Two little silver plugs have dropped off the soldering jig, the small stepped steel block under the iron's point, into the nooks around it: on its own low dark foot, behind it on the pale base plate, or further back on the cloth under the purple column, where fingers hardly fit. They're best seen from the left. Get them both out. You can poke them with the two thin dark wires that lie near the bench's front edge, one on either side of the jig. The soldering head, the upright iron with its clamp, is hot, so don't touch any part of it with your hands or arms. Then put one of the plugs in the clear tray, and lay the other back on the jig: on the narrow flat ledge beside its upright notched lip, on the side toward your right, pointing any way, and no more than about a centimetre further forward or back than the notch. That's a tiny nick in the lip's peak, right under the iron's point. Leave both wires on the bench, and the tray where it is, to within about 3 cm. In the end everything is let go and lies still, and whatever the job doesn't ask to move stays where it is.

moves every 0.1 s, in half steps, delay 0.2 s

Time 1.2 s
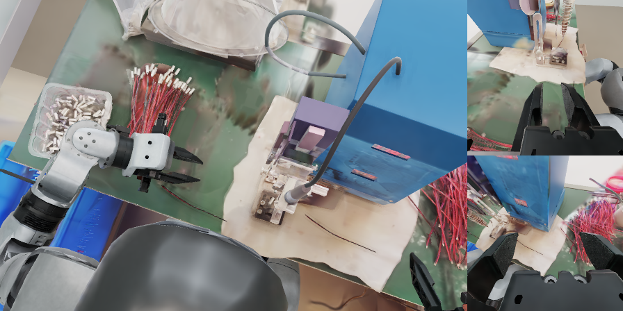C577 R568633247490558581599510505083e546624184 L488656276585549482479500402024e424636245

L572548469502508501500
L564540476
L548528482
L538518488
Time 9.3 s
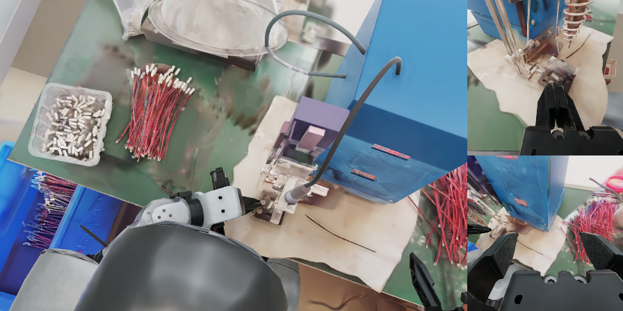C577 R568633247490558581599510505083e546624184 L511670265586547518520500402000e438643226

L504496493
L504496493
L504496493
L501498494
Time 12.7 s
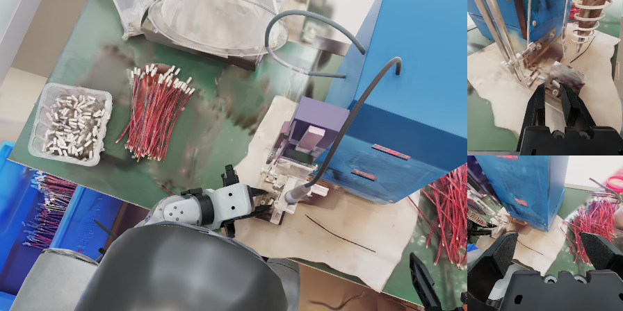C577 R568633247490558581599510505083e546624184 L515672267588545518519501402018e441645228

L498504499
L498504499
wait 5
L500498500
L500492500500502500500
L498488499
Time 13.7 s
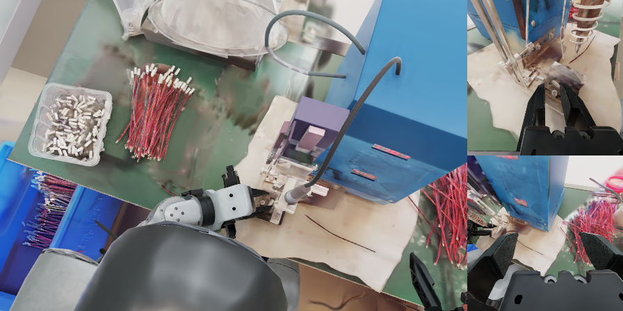C577 R568633247490558581599510505083e546624184 L515672267587545518520501402018e441645228

L498486499
L499486497
L498486495
L500490491
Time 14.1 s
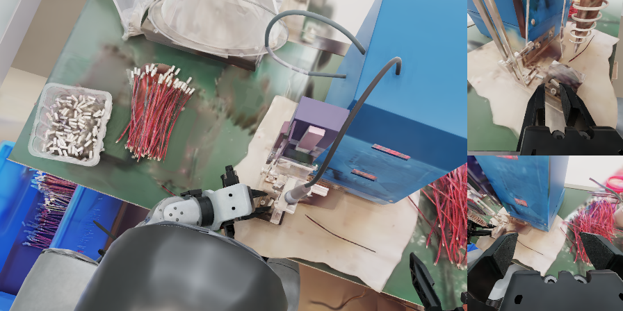C577 R568633247490558581599510505083e546624184 L515672267587546517520500402018e441645228

L502490492
L504494497
L504496500
L505500503
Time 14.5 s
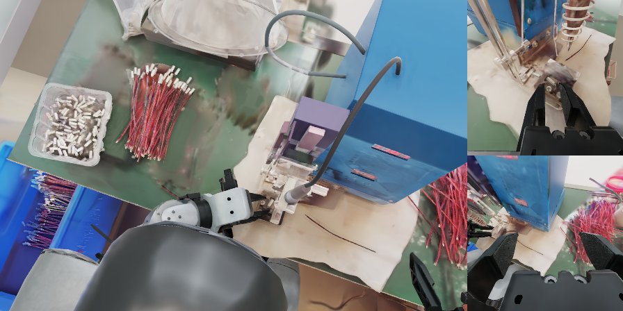C577 R568633247490558581599510505083e546624184 L514671265587547517519499402018e440644227

L504502502
L504504502
L502508501
L500508500
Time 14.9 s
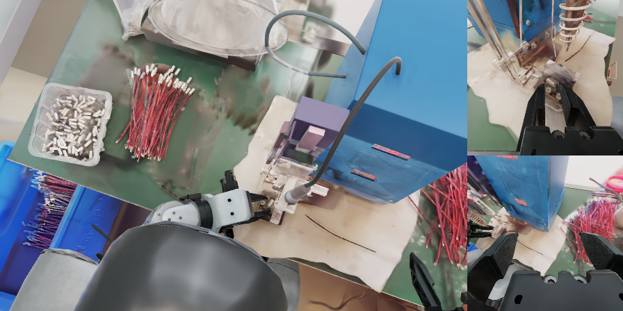C577 R568633247490558581599510505083e546624184 L514671265587545517519501402018e440644227

L500506500
L500506500
L500506500
L500506500
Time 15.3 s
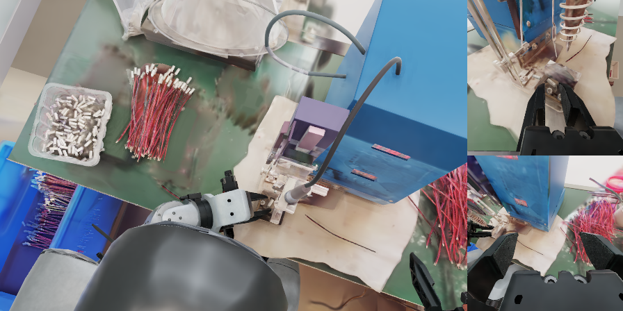C577 R568633247490558581599510505083e546624184 L515672265588544518519502402018e440644227

L498506499
L498506499
L500506500
L500506500
L500506500
L498506499
L500506500
L500506500
L501504503498500504493
L502504505498500504493
L502504505
L503500504
L501500507
L500500509
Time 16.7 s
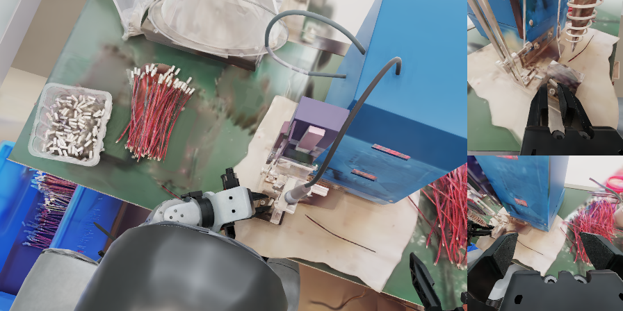C577 R568633247490558581599510505083e546624184 L515672266587546518519502402012e441645228

L498500513
L498502513
L499500511
L498500513
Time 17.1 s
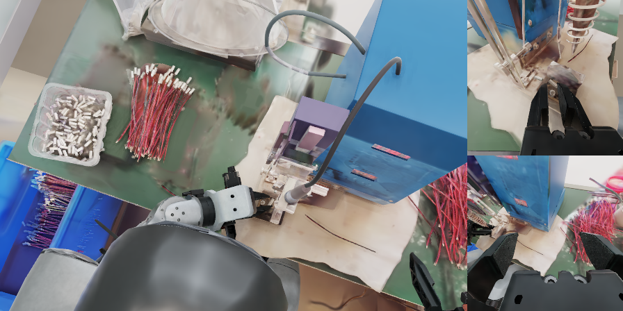C577 R568633247490558581599510505083e546624184 L515672266587546516517501402012e441645229

L497502510
L497500510
L498500508
L498502508
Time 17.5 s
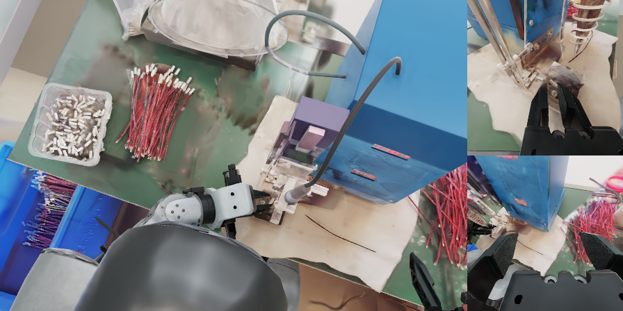C577 R568633247490558581599510505083e546624184 L515672267588546515517501401012e441645229

L498502508
L498500508
L496500507
L497500505
L497500505
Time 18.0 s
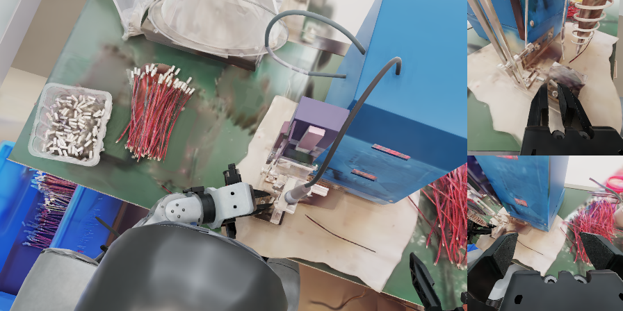C577 R568633247490558581599510505083e546624184 L515672267588546516517501401012e441645230

L498500504
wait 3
L501500498
L503500495
L504500493
L506500492
L509500491
L512500490
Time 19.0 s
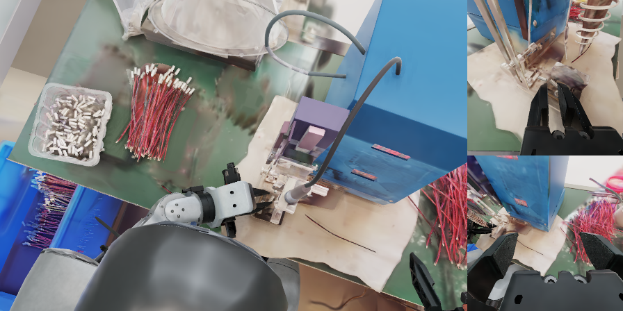C577 R568633247490558581599510505083e546624184 L515672268587546517519501402012e442645229

L511500492
L508500493
L505500494
L505500494
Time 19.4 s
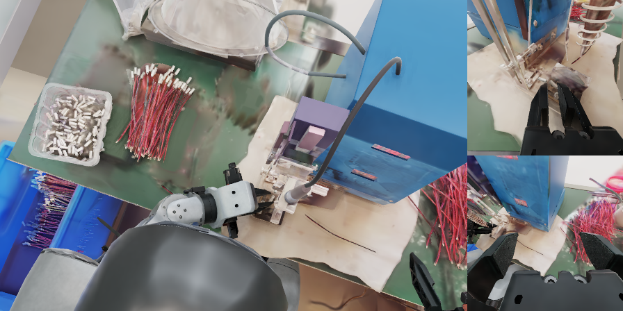C577 R568633247490558581599510505083e546624184 L516672268587546518520501402012e442646229

L505500494
L504500493
L503500495
L503500495
L505500496
L503500495
L503500495
L503500495
L503500495
L505500496501502498495
L503500495501502498495
L505500496500502500495
L504500497500502500495
L503500499500502500495
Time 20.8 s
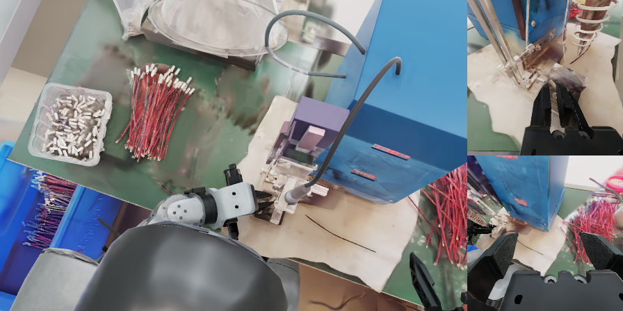C577 R568633247490558581599510505083e546624184 L516672267587545517519501402006e442646229

hold
L504500497
L504502493
L503500495
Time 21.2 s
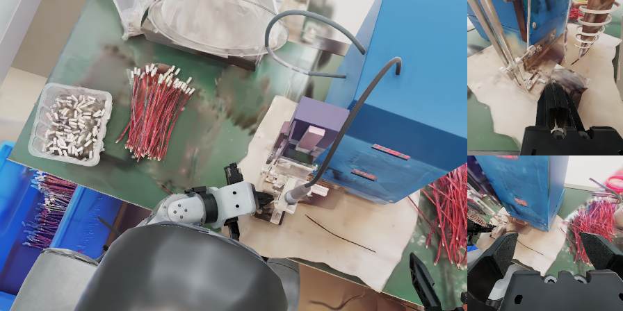C577 R568633247490558581599510505083e546624184 L516672268587545517519501402000e442646230

L500502496
L500500496500500500506
L501498498
L500496500
L498492499
L498488499499500502500
L494486499
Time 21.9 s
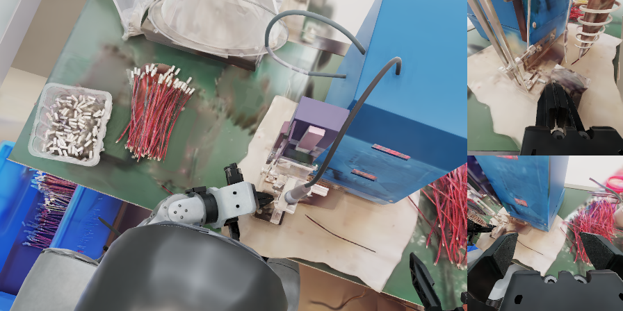C577 R568633247490558581599510505083e546624184 L516672268587545518519501402000e442646229

L492482498499502502500
L490482497
L489482499503500499500
L496484500
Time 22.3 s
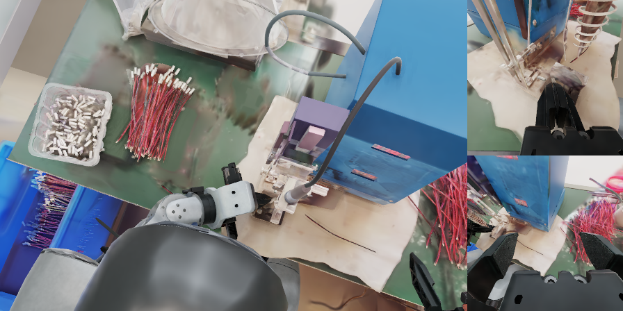C577 R568633247490558581599510505083e546624184 L515671267586549516519500402000e442645229

L499486502
L503488504
L503488504
L504488502
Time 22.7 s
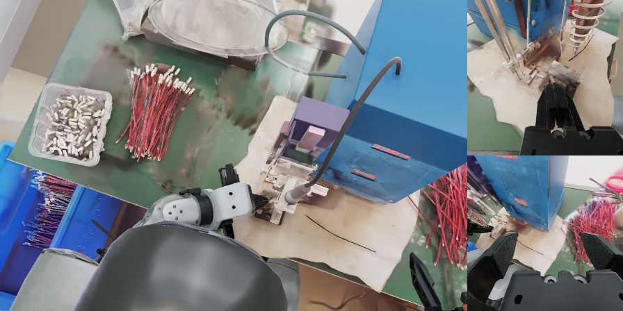C577 R568633247490558581599510505083e546624184 L514671267585549516519499402000e441645229

L504488502
L504490502
L502492501
hold
hold
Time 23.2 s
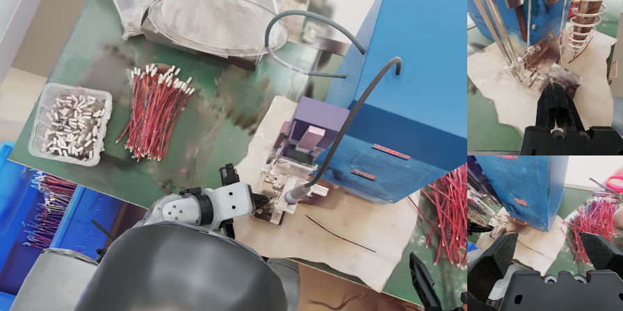C577 R568633247490558581599510505083e546624184 L514670267586548517519500402000e441645229

hold
hold
L500502500500500504514
L502502501498500508514
L504506500497500510509
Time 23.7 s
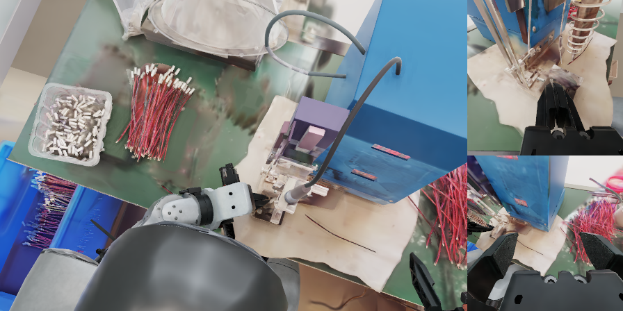C577 R568633247490558581599510505083e546624184 L514669267586548517519501402002e441645229

L508506497497500510500
L506508496498502508500
L506508496
L505510498
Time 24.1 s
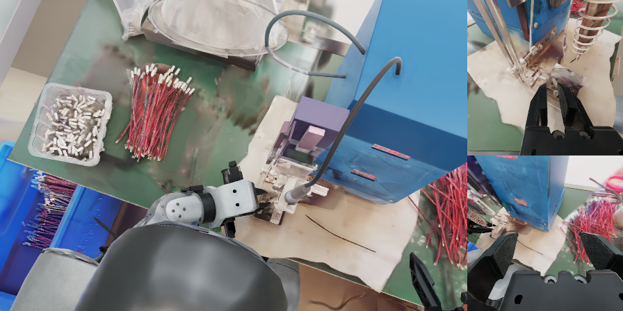C577 R568633247490558581599510505083e546624184 L514670268583553517519501402013e442646230

L505514498
L506512501
L507510499
L504506500
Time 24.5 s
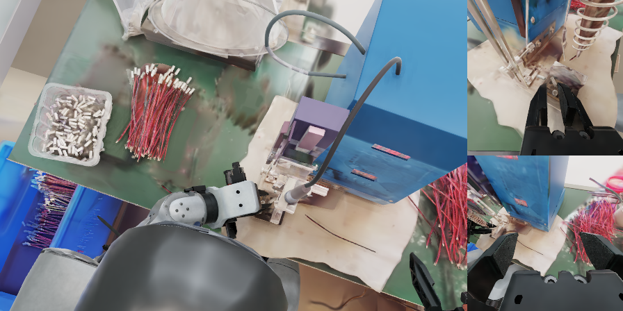C577 R568633247490558581599510505083e546624184 L515672267583554516518501402013e443646231

L503506499
L503504499
L502504501
L500504500
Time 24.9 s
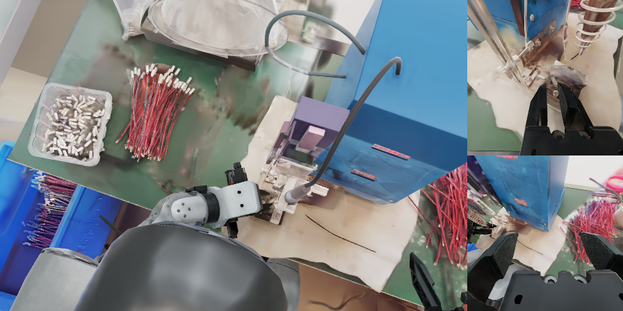C577 R568633247490558581599510505083e546624184 L515672267583554516518502402013e443646231

L500504500
L500504500
L500504500
hold
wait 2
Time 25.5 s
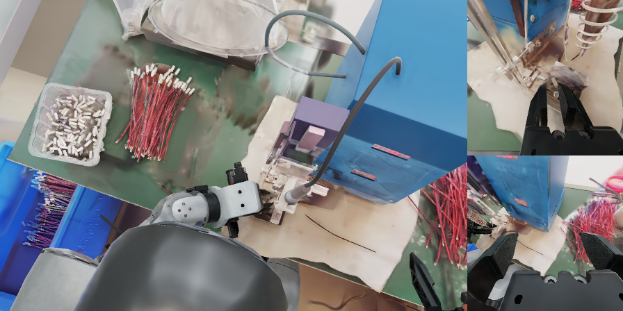C577 R568633247490558581599510505083e546624184 L516672268583553516518502402013e443646231

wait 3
L500500500491496500496
L501498503485492499500
L500498504480490499500
L500498504480490499500
L501498503484494501500
L501500503487498504500
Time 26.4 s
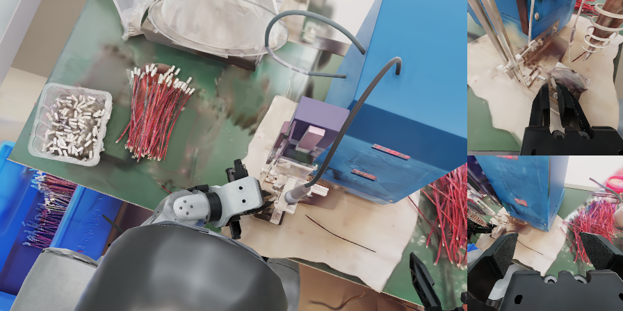C577 R568633247490558581599510505083e546624184 L516672268582555515522494403009e445647231

L501500503491500504500
L501502503494498504500
hold
hold
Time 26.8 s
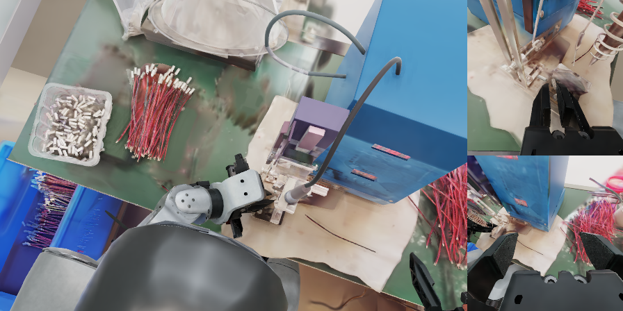C577 R568633247490558581599510505083e546624184 L516672268581557512524487404008e447647232

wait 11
L499504502
L501506503
L500506504
L498504504
hold
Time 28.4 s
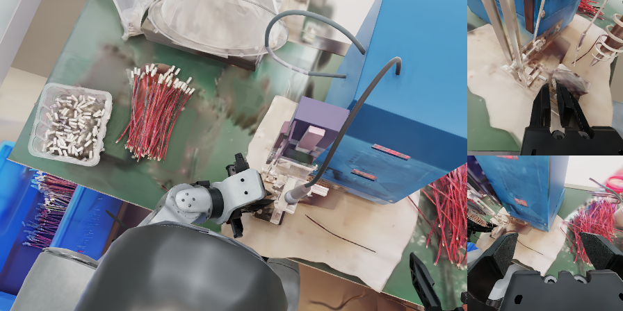C577 R568633247490558581599510505083e546624184 L516672268581557512524487404008e447647232

hold
L499504502
L499504502
L498504504
L498504504
L498504504
L499504502
L499504502
L499504502
L498506504
L498506504
L498504504
L498502504
L498504504
L499504502
L499504502
L499504502
L498504504
L498504504
L498504504
L499504502
L499504502
L498506504
L498506504
L498504504
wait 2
L499504502
L499504502
L499504502
L498504504
L498504504
L498504504
L499504502501498503492
L499502502501498503492
L498500504
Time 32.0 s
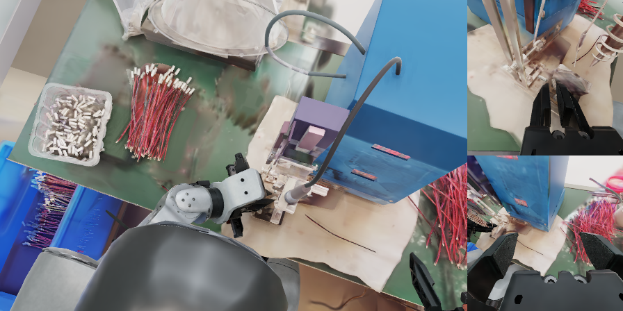C577 R568633247490558581599510505083e546624184 L517672268581557512524487404006e447647232

hold
hold
hold
hold
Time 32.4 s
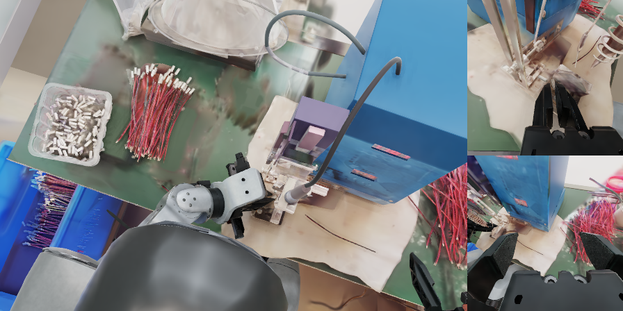C577 R568633247490558581599510505083e546624184 L517672268581558513525486404004e448647233

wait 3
L498498499501500498497
L498494499
L496492500504504493497
L494488499505508491497
L495482497508514488497
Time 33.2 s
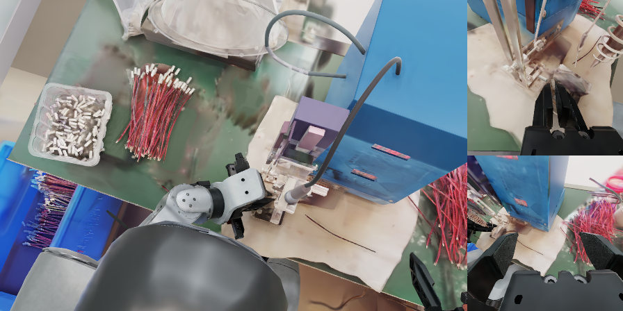C577 R568633247490558581599510505083e546624184 L516672268581558513525486404004e447647232

L493482496508516488497
L489478495511520488497
L489476495509524487497
L495480493505518489497
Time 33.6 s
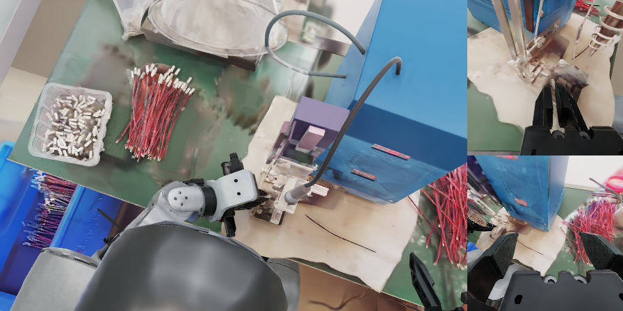C577 R568633247490558581599510505083e546624184 L514672269583555511518491402004e444647233

L503484499502508492497
L507484499502504492497
L505488498501502494497
L504488500501502494497
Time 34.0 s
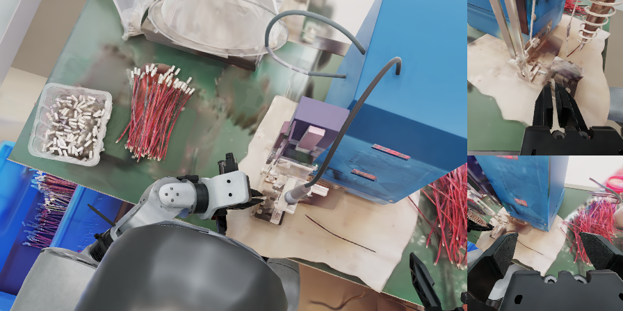C577 R568633247490558581599510505083e546624184 L512671268584553505510493401004e441646234

L504488500
L504490500
L503492499
L503494499
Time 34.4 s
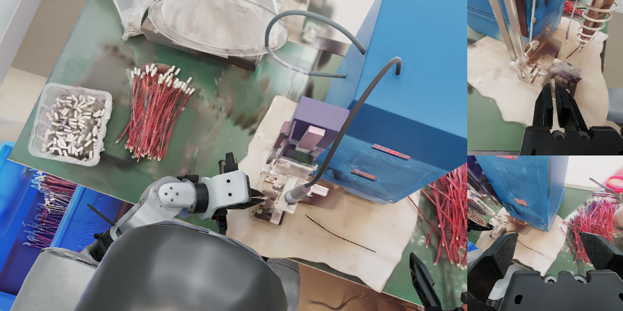C577 R568633247490558581599510505083e546624184 L512670268585552505510493401004e441646234

L502496501
hold
hold
R480514503503488499500 L478490504504510502497
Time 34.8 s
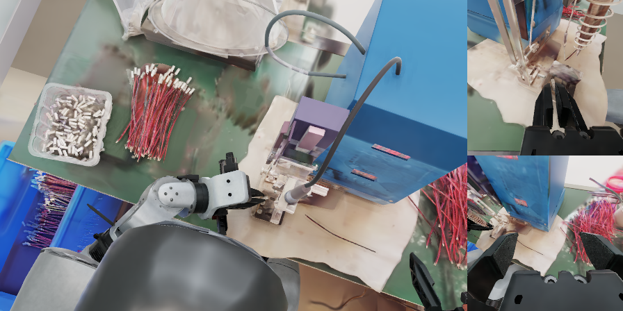C577 R568633247490558581599510505083e545624184 L512669268586551505509493401004e440646235

R460528509507474499500 L454480506508518502497
R425550516513452497500 L423466515512526504497
R404566521515436497500 L406456522513526502497
R387578523518426496500 L383454540508512506497
R377584525521420495500e483518507 L370454553504496509497
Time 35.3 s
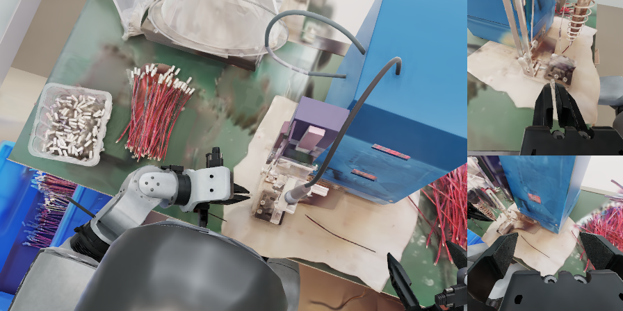C577 R559639249475554581597510523083e541627183 L503666269585553497497498400004e434643237

R384580526519426498500e499516515 L359456565503484513497
R391576525517434502500 L351456572503478513497
R402570529514446507500 L347464577502472514497
R409568530513450509500 L343468580501468516497
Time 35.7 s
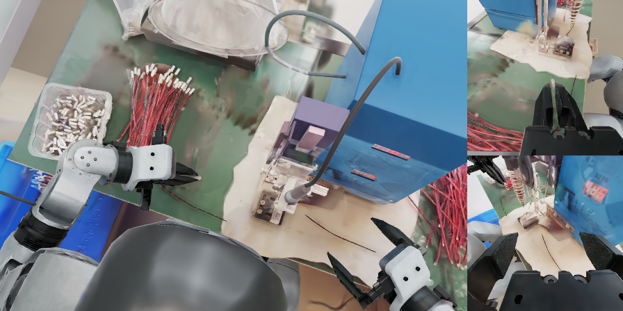C577 R541653254444547569579504562083e537631185 L481659277581558497497499400004e423635238

R420560525508458511500e516526548 L344480578500462518497e459440510
R429554520506464510500e519520546 L345488576499458520497e461438514
R444540512504474509500 L356498572497456519497
R458528512505480507500 L364500572500456518498
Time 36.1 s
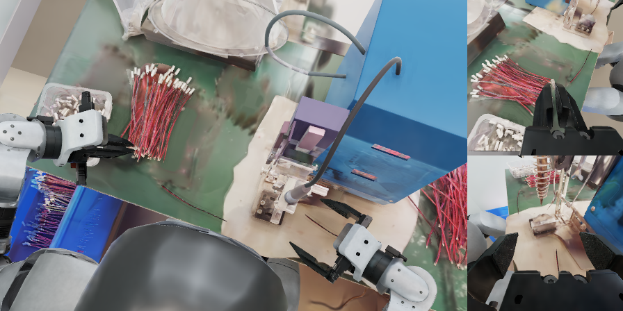C577 R526664259425539553559502581083e539637194 L455656288574567509514498401004e416628240

R474514507504488505500 L382510559499460515498
R485504503503494504500 L395516548498466517498e490470524
R489498499e514492498 L423530533500476513498e494478521
R490496502e517490497 L443538525500484509498
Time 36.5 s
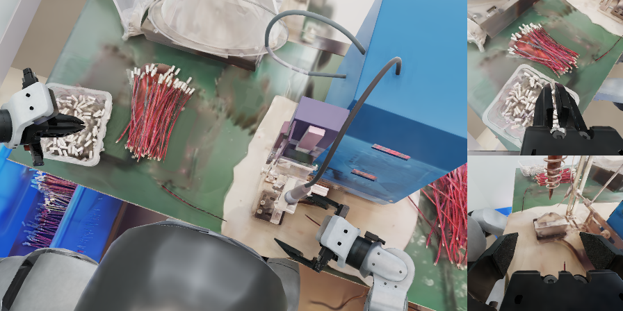C577 R521669261419536547551502586083e540639198 L435657299564573522536498407004e413622244

R490492502 L467550517503490504498
R489492504 L472558511502492505498
R496494503 L476554503501494507498
R496494503 L476542503499496506498
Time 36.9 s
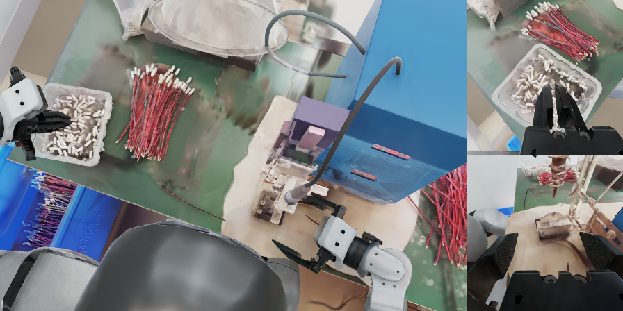C577 R520670261419536546550502587083e542638198 L429665302561575527542498409004e414622247

R499496502 L479522503500496504498
L480508503500496504498
L483500503502496505498
L485498503500496504498
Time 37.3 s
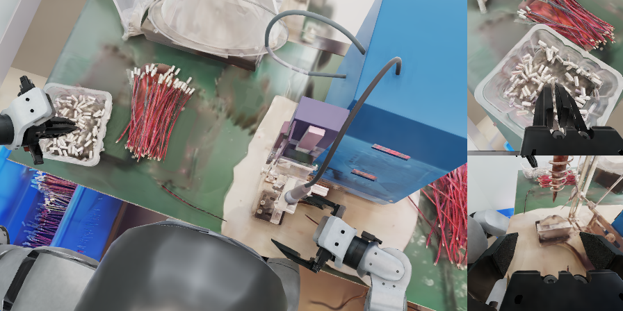C577 R520669261418535546549502587083e542638198 L428672302559576527543498410004e416625250

L487496504
L487496504
L487496504
L491496504
L494496504
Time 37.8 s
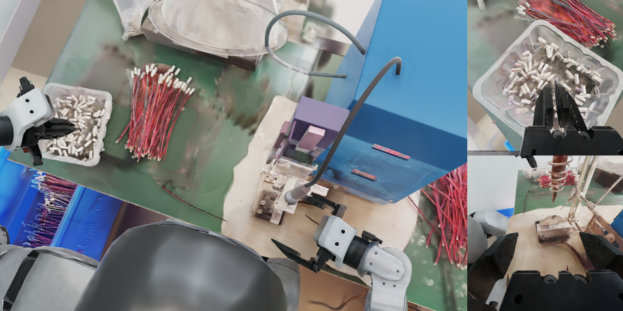C577 R520669261418535546549502587083e542638198 L427672302558577526543498410004e416625250

L496498503
hold
hold
hold
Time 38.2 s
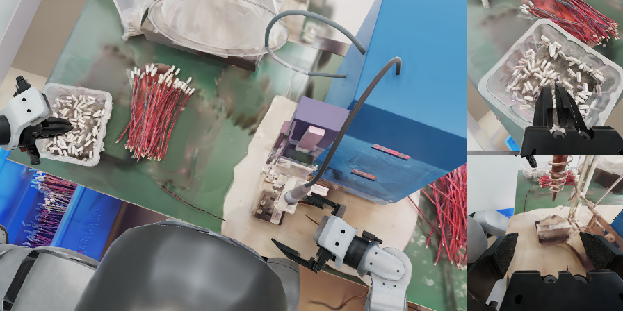C577 R520669261418535546549502587083e542638198 L426672302558577527544499410004e416624250

hold
R479508510 L500500500502500501538
R458514521502500501500 L500500500502500501538
R444518523 L500500500500500500527
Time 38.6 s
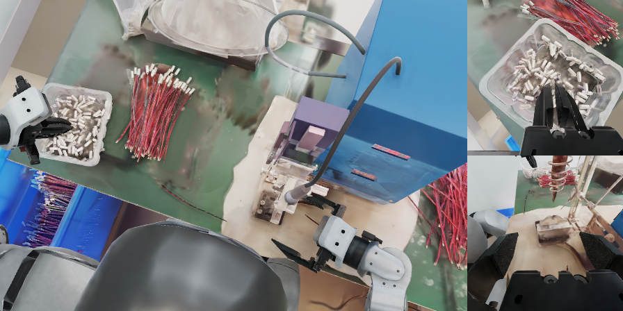C577 R519669262418534546550502587083e542638198 L426672303558577527544499410008e416624250

R444516518 L503500499500500500508
R461516510 L503476495
R477516506 L504454493
R488518501 L510418494
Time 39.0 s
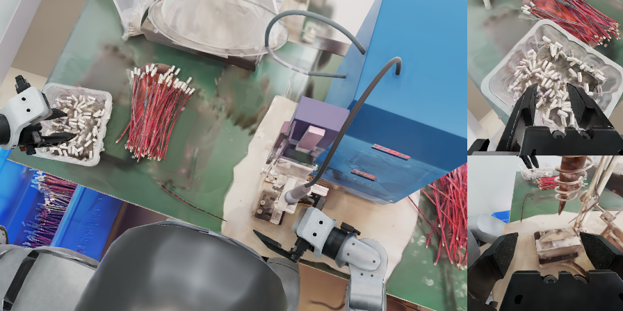C577 R511671265418533547550501587083e539640200 L425672302557577528544499410040e415624249

R494520499 L515398497e471436474
R497514496 L516398495e475434478
R499510497 L519408498502500492500
R505508494 L514430503505498491500
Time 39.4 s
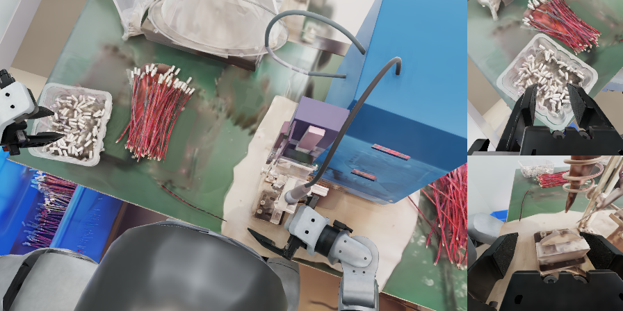C577 R510673266418534547550501587083e538641201 L425659300555580526544499410040e411617244

R514508489 L508448502503498495500
R522506489 L504470500
R525508486 L502484501
R516496490 L502492501e496482498
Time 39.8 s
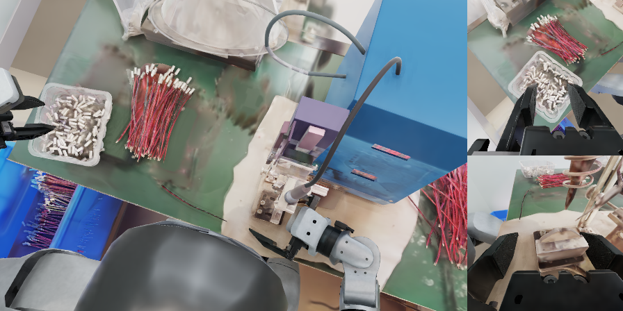C577 R511673266418533547549499587083e538641202 L426648300556578528544500410040e409610243

R509484491 L500496500e496480498
R496484495 L501496503
R487484504 L500498504503498495500
R478494509 L497500501
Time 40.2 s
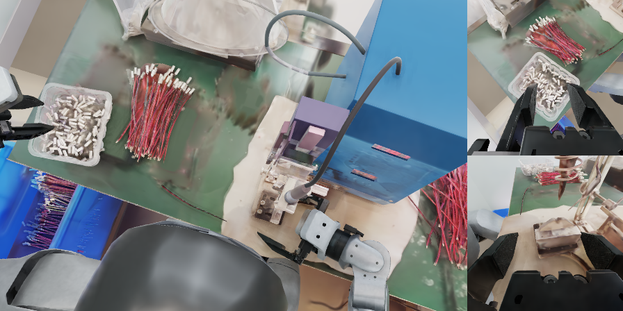C577 R514672264418534546550501587083e540640201 L427647300556578527544500410040e409607243

R470502510
R475510505
R483512503
R490516502 Le498484499
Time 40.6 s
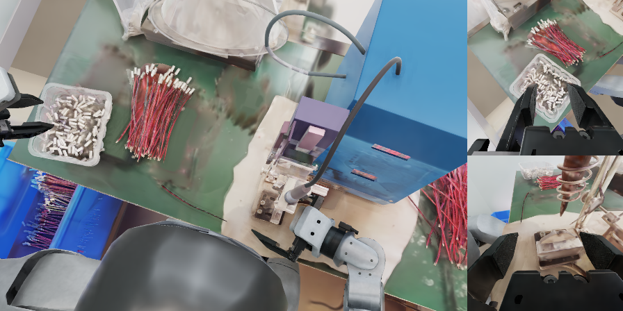C577 R511671265418534547550501587083e539640200 L427647300557577528544500410040e409607243

R494520499 Le498484499
R496516498
R499510497 L504498502
R508508493
